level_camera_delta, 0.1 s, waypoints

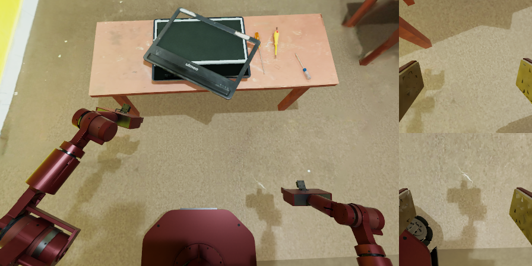R 402 848 -16, -1 98 21, 100 1 1, 74. L -283 763 284, 15 92 36, 95 -3 -30, 74. Base. Head 0 74. Camera 817, 0 96 27, 100 0 0

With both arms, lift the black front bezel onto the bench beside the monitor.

R500500499500500500500 L512456558505506503500 B500500499 E500499
